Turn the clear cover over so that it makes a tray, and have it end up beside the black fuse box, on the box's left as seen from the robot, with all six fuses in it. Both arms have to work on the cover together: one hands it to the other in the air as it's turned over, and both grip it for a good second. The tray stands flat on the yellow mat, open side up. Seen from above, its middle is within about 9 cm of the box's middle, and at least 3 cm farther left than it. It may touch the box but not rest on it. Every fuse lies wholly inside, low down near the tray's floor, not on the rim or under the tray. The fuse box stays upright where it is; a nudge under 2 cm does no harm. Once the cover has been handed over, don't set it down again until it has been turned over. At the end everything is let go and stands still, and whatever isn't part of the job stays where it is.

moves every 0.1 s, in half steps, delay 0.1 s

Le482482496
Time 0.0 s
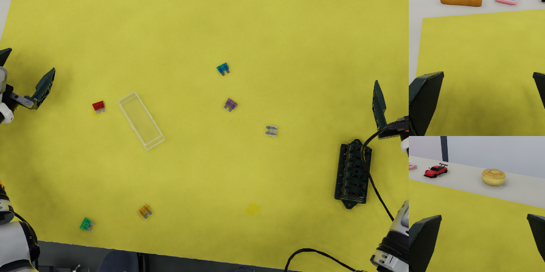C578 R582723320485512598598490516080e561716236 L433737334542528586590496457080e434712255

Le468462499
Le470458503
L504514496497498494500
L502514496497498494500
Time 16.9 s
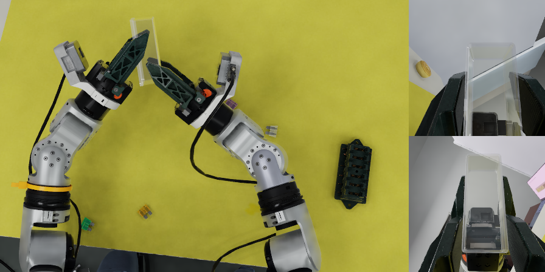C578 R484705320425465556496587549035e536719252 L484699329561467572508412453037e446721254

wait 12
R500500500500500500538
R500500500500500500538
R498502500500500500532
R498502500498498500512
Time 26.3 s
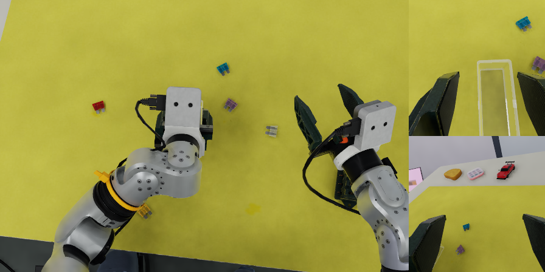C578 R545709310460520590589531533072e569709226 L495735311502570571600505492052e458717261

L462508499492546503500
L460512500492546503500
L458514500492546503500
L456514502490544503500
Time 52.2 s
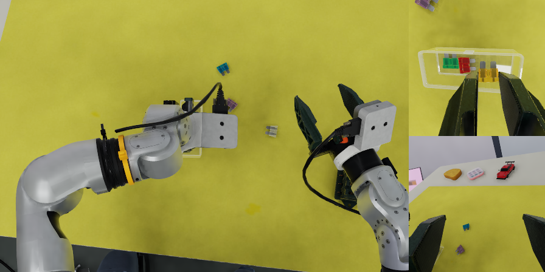C578 R546709310460520590589531533072e569709226 L499740300519597513496514401018e456689274

L503512506
L503506506
L501500506
L501496506
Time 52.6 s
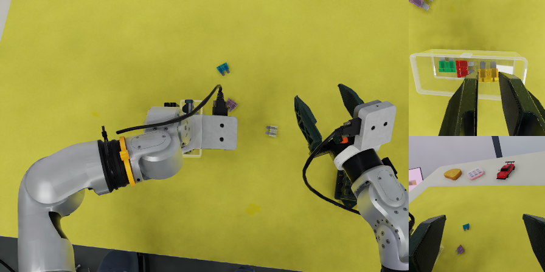C578 R546709310460520590589531533072e569709226 L499743300519597513496514401018e457691274

L501496506
L501496506
L501496506
L500496504
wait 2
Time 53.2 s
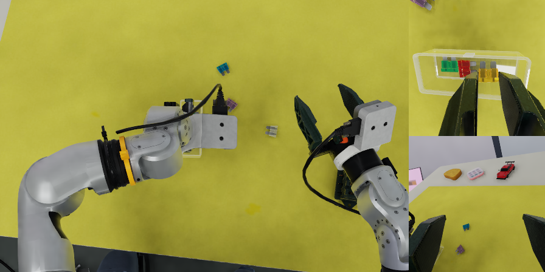C578 R546709310460520590589531533072e569709226 L499742301519597514496515401018e456691274

hold
R500500500500500500508 L502480500500500500515
R500500500500500500508 L502462500500500500515
R500500500500500500505 L492448501500496498512
L486448497497494494500
R482512496496504496500 L460460500497488486500
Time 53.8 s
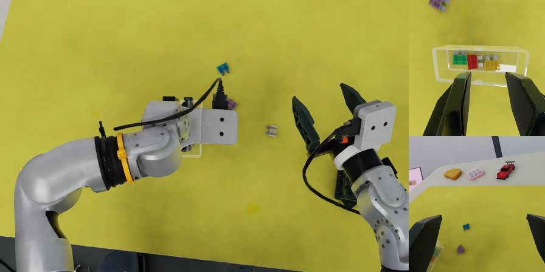C578 R546709310460520590589531533079e569709226 L498736302518597516497517401031e455687274

R463522489491506491500 L442474503496482480500
R440534481489508487500 L430482504498478476500
R428542478487510485500 L436486504500480474500
R430538480489508487500 L448486505502484476500
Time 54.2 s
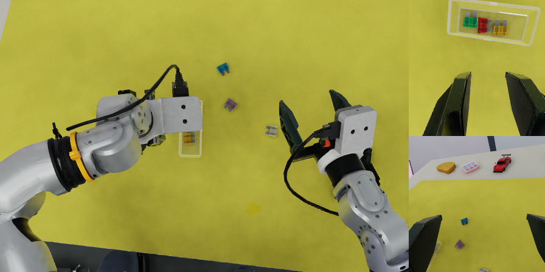C578 R540713308467526591593526526079e568711227 L486732303525595517511515402031e443686271

R430538478487508487500 L448484507502484476500
R430542476485510485500 L445484509502482476500
R430540476487508487500 L445484509500482478500
R430542476487508485500 L447484511502482478500
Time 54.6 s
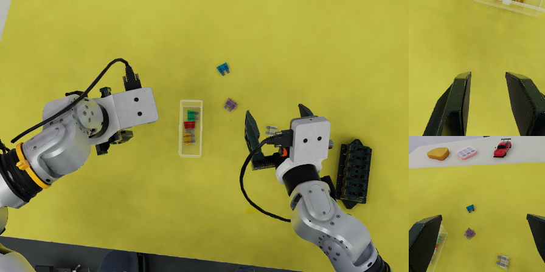C578 R529719305477535591596520517079e562716231 L474730305534591522525514404031e432687264

R430544476486508483500 L443484511502482476500
R434538478488508483500 L441486509500480478500
R434540476486508481500 L443482511502480476500
R434538476488508483500 L443482511502482476500
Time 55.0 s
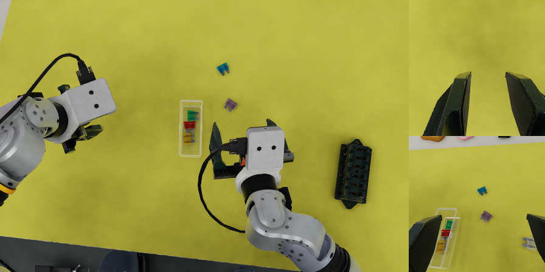C578 R518725302485543589598514510079e554722236 L462728306541587527537511408031e424687257

R436538478488508483500 L443484511502482478500
R461528485493506487500 L467486509503488484500
R465522489495504488500 L486490505501494490500
R467518489495502490500 L498494500499498494500
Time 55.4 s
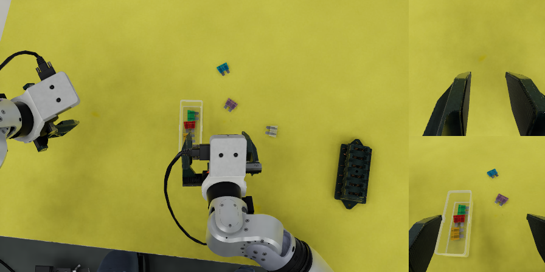C578 R510731299494550586600507503079e544726239 L454727308546583532546508412031e421686252

R461516487495502492500
R469512491497500492500
R471510493497500494500
R475506492499500494500e461512491
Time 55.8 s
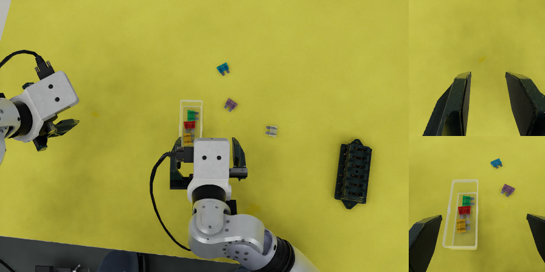C578 R506734297499553585600502500079e538727240 L454726308547582532546508412031e421686252

R473506492e457512486
R477506494499500494500
R482504496499500494500
R479504494
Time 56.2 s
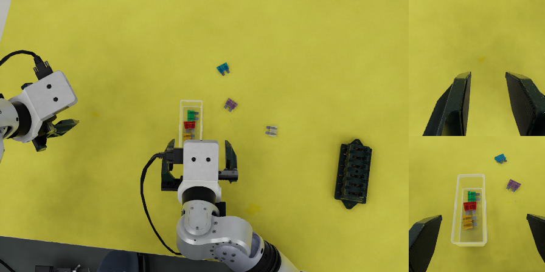C578 R503735297501554584600501498079e534728238 L454726308548582532547507412031e421686252

R483500493e477504492
R484498495e479504492
R486494495
R490492497
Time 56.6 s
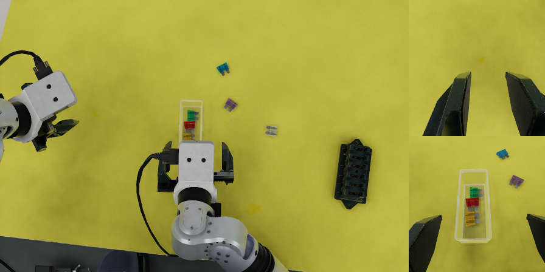C578 R502736296502555583600500497079e531729237 L454726308548582532547507412031e421686251

R488494495
R488496495
R492498497
R496498498
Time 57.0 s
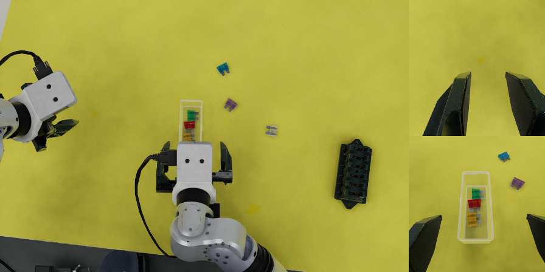C578 R501736296501554584600500498079e531729237 L454726308548582532547507412031e421686251

hold
hold
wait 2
R497514506500502498500
R495526512
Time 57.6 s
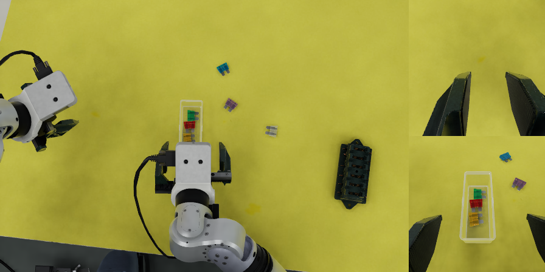C578 R501735296501554584600500499079e530729237 L454726308548582532547507412031e421686251

R497524512
R499522512
R499520512e489504491
R501520514e487504489
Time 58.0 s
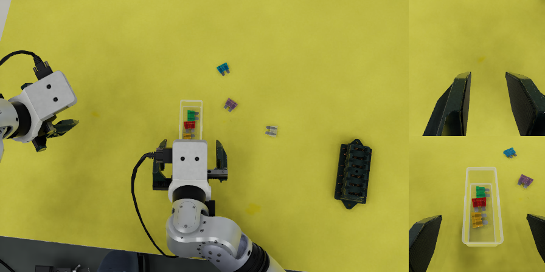C578 R500739298501554584600499499079e530729237 L454726308548582532547507412031e421686251

R503518512
R505516514500504498500
R501516510
R499516510
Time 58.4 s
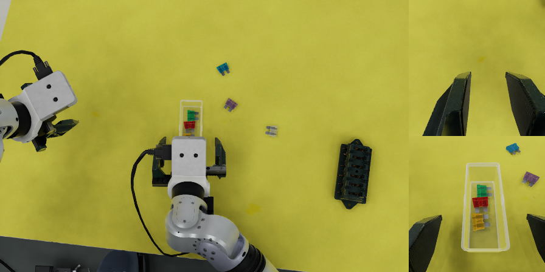C578 R500742299502555584600499498079e529730236 L454726308548582532547507412031e421686251

R499512510
R501506506
R500500504
R500498504
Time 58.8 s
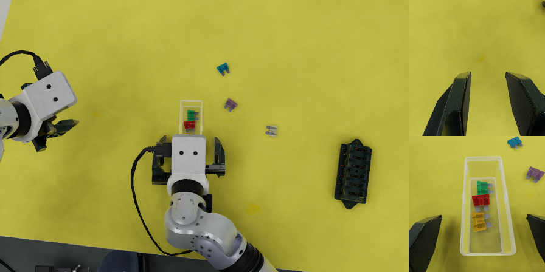C578 R499745300503555583600499497079e528730236 L454726308548582532547507412031e421686251

R500498504
R500498504
hold
hold
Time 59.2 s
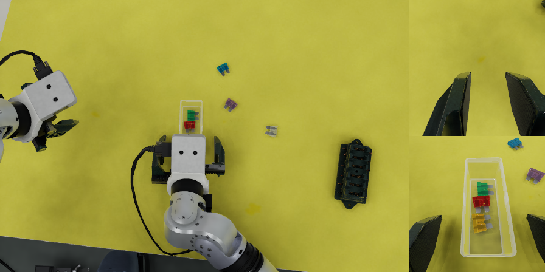C578 R499745301503555584600499497079e528730236 L454726308548582532547507412031e421686251

hold
hold
R500500500500500500460
R500498500500500500460
R500500500500500500460
